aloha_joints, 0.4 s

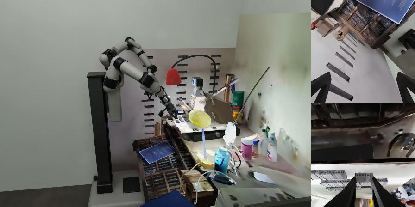R joints -68 37 -92 -101 -64 -3 -51, 456 -74 129, 50 -3 -87, 5 100 0, 20. L joints -117 34 -127 -103 105 41 -7, 307 176 225, 1 1 -100, -71 -70 -1, 89. Camera 27 -1746 872, 15 93 -34, 99 -16 0
[-2.039, 0.595, -2.209, -1.804, 1.839, 0.710, -0.119, 0.99, -1.186, 0.644, -1.603, -1.757, -1.109, -0.054, -0.886, 0.22]

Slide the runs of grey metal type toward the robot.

[-2.039, 0.595, -2.209, -1.804, 1.839, 0.710, -0.119, 0.99, -1.177, 0.651, -1.607, -1.751, -1.116, -0.051, -0.877, 0.36]
